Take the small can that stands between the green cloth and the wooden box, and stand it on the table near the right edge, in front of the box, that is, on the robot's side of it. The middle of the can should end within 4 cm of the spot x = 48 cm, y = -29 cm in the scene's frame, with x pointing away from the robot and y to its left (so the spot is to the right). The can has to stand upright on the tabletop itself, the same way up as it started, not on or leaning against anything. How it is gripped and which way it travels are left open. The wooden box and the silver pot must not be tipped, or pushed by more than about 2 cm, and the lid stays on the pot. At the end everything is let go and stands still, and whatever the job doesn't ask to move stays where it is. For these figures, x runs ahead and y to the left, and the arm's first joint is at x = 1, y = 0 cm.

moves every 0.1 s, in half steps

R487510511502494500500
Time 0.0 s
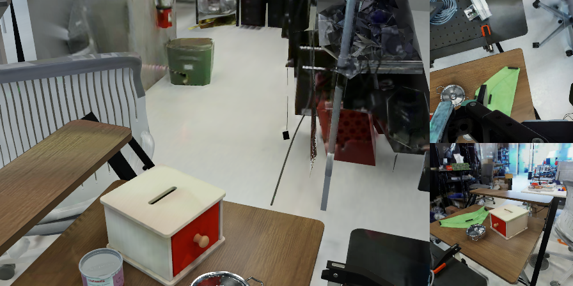C529 R520523328496597474448476418091e638461314

R476522523504488501500
R450544545506478501500
R429562565510472502500
R408580585510466502500
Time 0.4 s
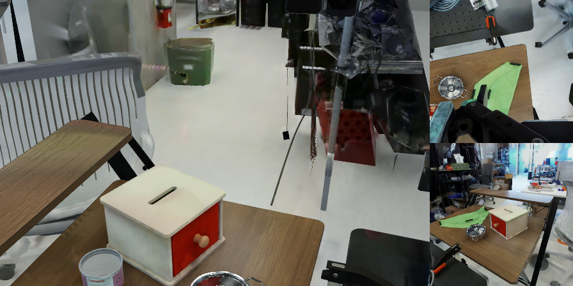C529 R514529333497597477456478413091e632459316

R392590597512462501500
R382596603512458501500
R378598604512458501500
R376600604512456501500
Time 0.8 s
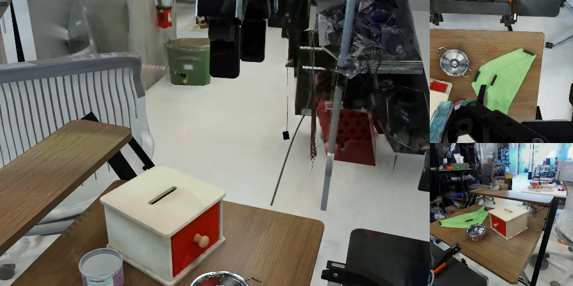C529 R502542345499598481471481406091e616456322

R377600602512456501500
R379602602512456501500
R379604600514458501500
R381608601514458501500
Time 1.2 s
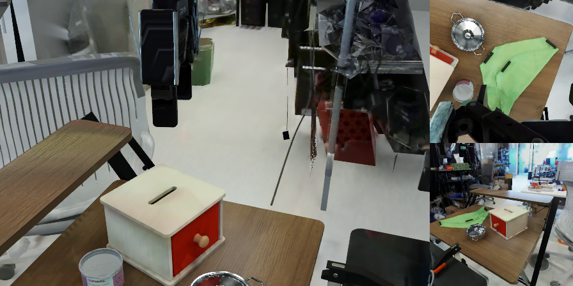C529 R487558358501599486491486401091e595458329

R383610601514458503500
R385616600514458503500
R387618602514458503500
R392624599514458503500
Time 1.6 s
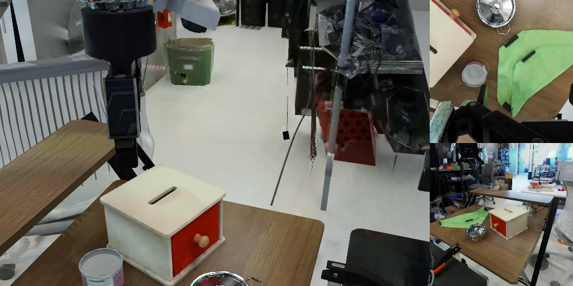C529 R472576371501600492511492401091e576466336

R395628596514458503500
R400634589512464503500
R406638584510468502500
R417628570508476502500
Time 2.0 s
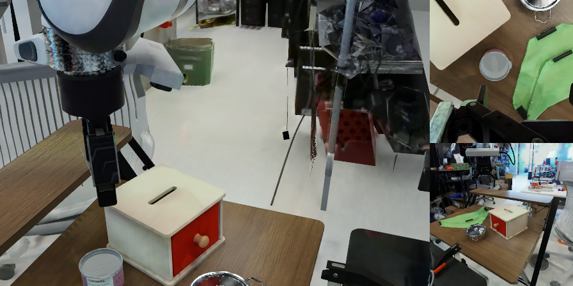C529 R460598383501600498530498405091e559480343

R428618561506484501500
R442592546503490503500
R452570536501494502500
R465538526501494502500
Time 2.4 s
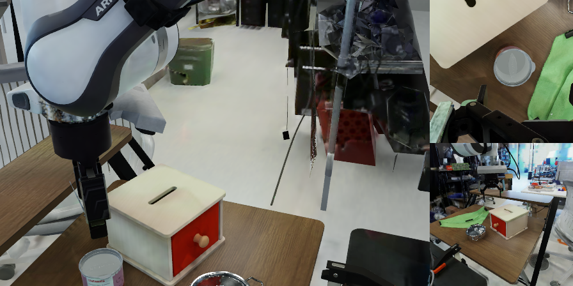C529 R454614388502600499534499406091e550491347

R473512518
R478496513
R483490510
R487490509
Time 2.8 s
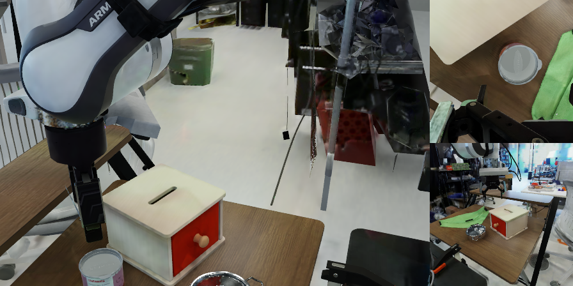C529 R452615389501600500535499406091e548494348

R491494510
R494496509
R497500505
hold
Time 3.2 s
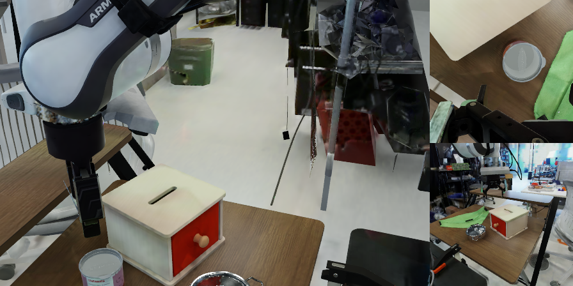C529 R451614391500600500536500407091e548494348

hold
hold
hold
hold
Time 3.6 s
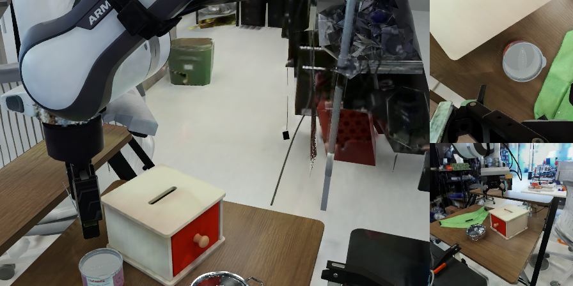C529 R451615390500600500536500407091e548495349

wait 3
R509514498500494500500
R513532497500486500500
R517560496500480500500
R519584496500476502500
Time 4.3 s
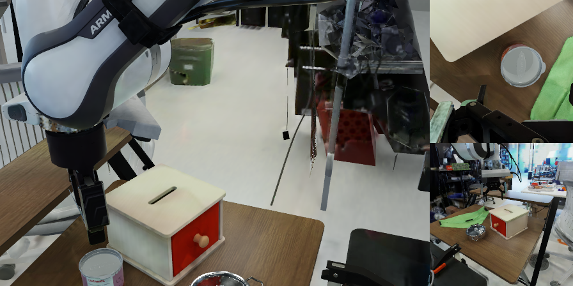C529 R452617390502600500541499409091e548496349

R513576497501480502500
R509578498501486504500
R502568499501490504500
R500560498501494504500
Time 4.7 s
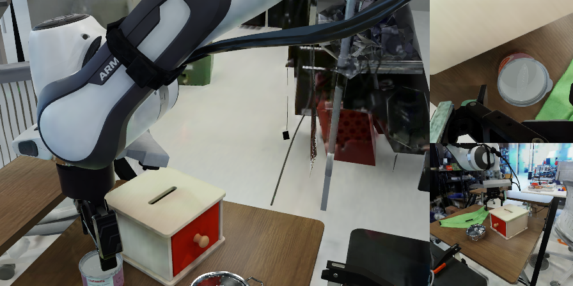C529 R454629390502600500548499412091e545501351

R498542501
R495536503
R493530504
R491528504
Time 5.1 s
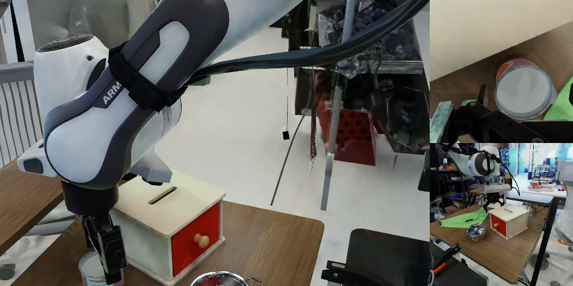C529 R455636389503600500549498413091e544504351

R491526504
R491524504
R491522504
R490522506
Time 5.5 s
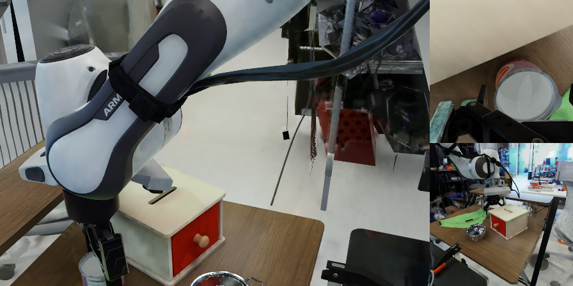C529 R455639389503600500550498413091e543506352

R490522506
R490522506
R491516504
R491510504
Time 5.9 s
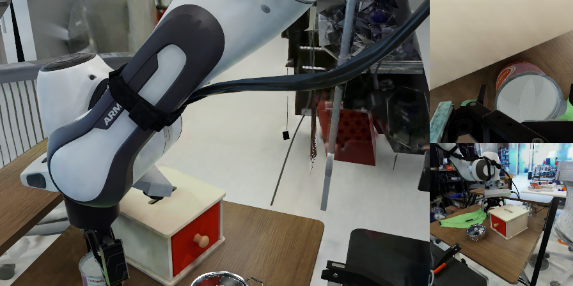C529 R455641389503600500550498413091e543507352

R491506504
R493504504
R493502504
R495504503
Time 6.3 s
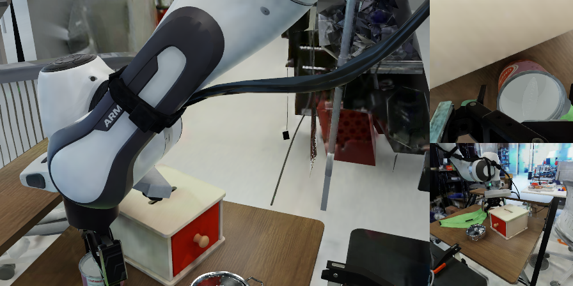C529 R454641389501600500550499413091e542508352

R498502501
hold
hold
hold
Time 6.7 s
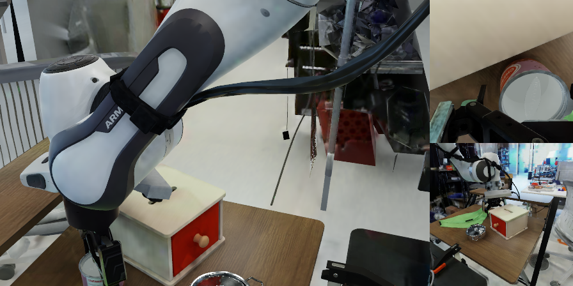C529 R453642390500600500550500413091e542508352

hold
R502500499500500500460
R502500499500500500460
R502500499500500500460
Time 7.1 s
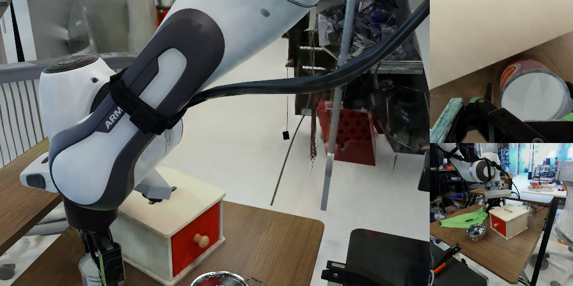C529 R453642390500600500550500413074e542508352

R504500499500500500460
R504500499500500500460
R504500499500500500460
R504500499500500500460
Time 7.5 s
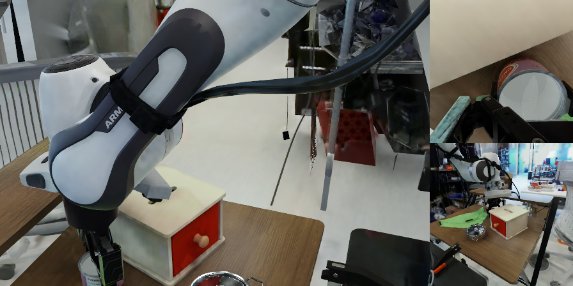C529 R453642390500600500550500413069e542508352

hold
R504500499
R504500499
R504500499
R504500499
R505480495
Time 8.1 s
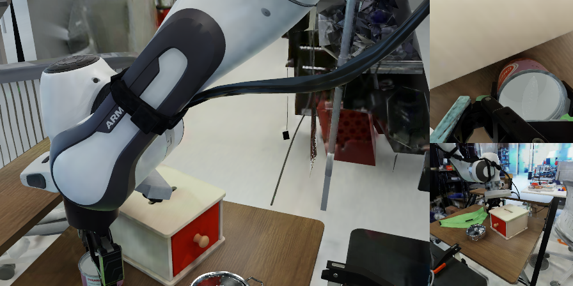C529 R453642390500600500550501413069e543507352

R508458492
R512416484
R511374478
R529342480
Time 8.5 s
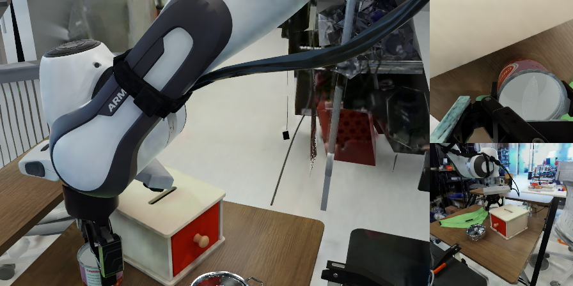C529 R453634389499600501550501413069e545502351

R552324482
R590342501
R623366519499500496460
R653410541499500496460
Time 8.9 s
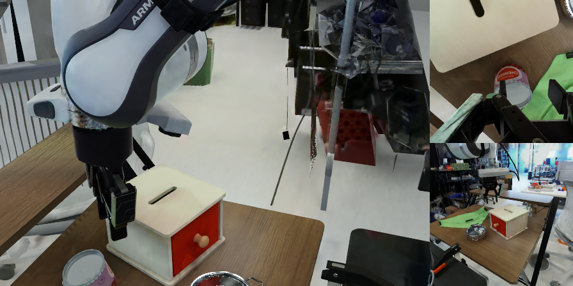C529 R462614390499600501550501414049e555486349

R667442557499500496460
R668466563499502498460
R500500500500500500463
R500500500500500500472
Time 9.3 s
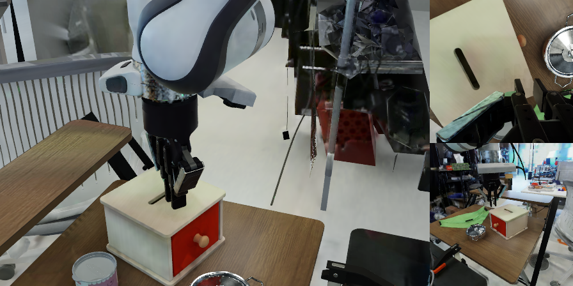C529 R481610397501600500550499414013e566477350

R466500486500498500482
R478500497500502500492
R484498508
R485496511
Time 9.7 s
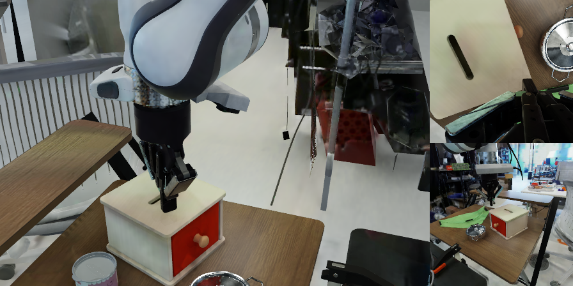C529 R480611395501600499552499415000e565477349

R485496511
R466496506502504500540
R445494499502504500540
R409502486502504500540
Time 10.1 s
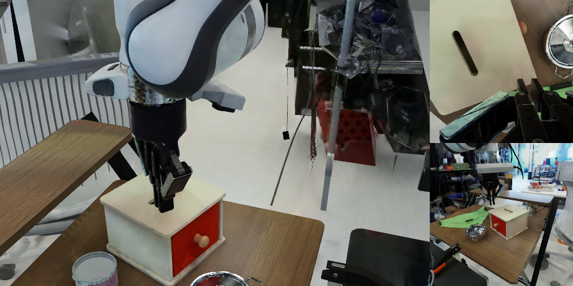C529 R478610395500600500551500414012e564478349

R381510471500504500540
R369524464500504498540
R364534465500502498540
R385538474501502496540
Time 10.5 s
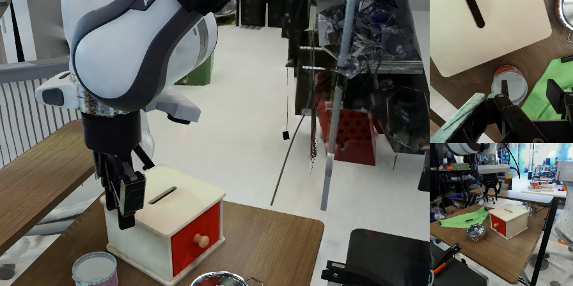C529 R461612389498600500551501414052e556485349

R407538486501502496540
R439526498501504496534
R462514503501504496525
R478502505501502496516
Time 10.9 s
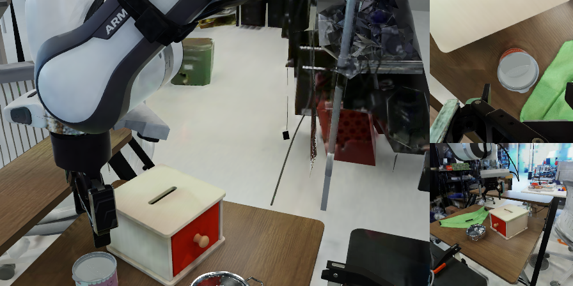C529 R453617388498600500550501414088e550492349

R487496503501502496507
R489494502
R492496500
R492498500
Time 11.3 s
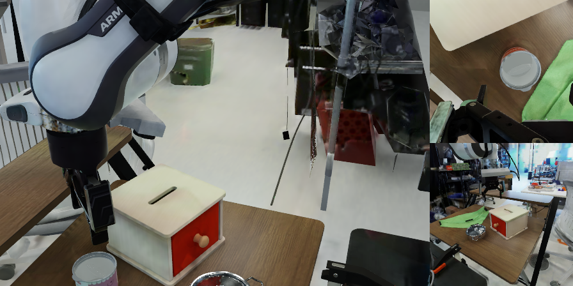C529 R452616388499600501550501413091e549493349

R494500499
R496502499
hold
hold
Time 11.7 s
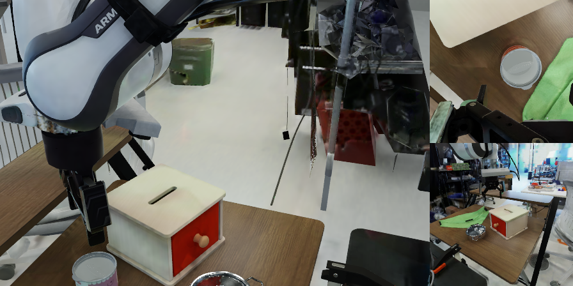C529 R451616388500600501550501413091e549494349

hold
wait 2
R504516501500504500500
R504532499500508500500
R507560498498512500500
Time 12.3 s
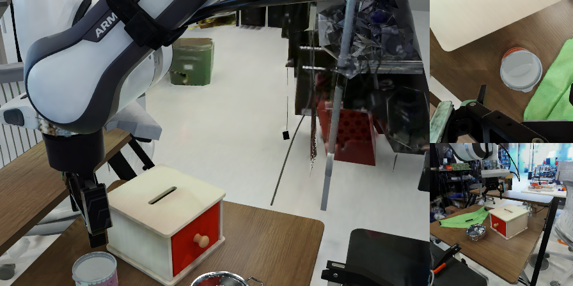C529 R452618388501600501548500412091e548495349

R505582497498514501500
R499574498499512504500
R494572499499508504500
R490562500499506506500
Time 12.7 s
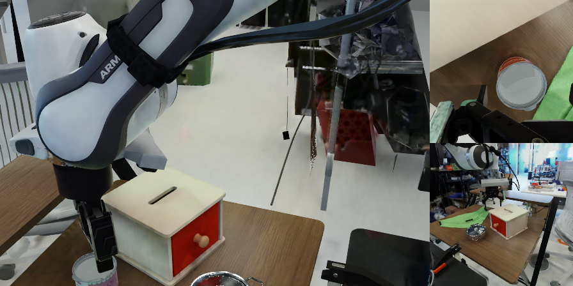C529 R454629388503600500544499410091e546500350

R488554499501504506500
R485536501501504506500
R487532501
R487528501
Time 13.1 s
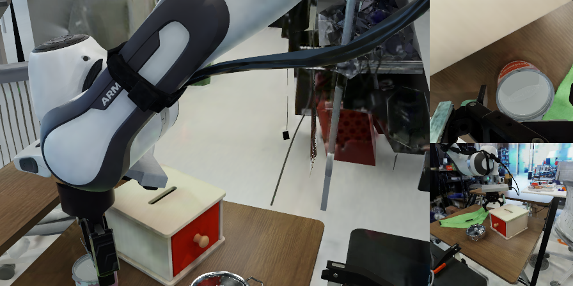C529 R453635388502600500543499410091e544504351

R487526501
R488524499
R488522499
R490522500
